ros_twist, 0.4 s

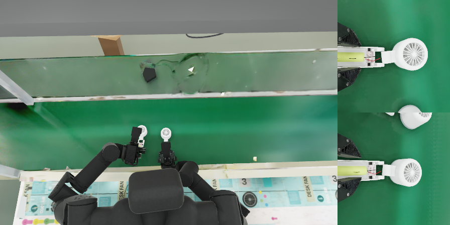R 335 -52 3, 56 4 -83, 8 -100 0, 37. L 361 107 5, 32 -8 -94, -21 -98 1, 37. Camera 25 -32 1353, 38 -3 -92, -3 -100 1

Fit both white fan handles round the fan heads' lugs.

right_twist: {linear: {x: 0.021, y: -0.019, z: -0.003}, angular: {x: 0.02, y: 0.00, z: 0.07}}
right_gripper: {position: 0.000}
left_twist: {linear: {x: 0.024, y: 0.016, z: -0.007}, angular: {x: 0.00, y: -0.03, z: -0.07}}
left_gripper: {position: 0.000}
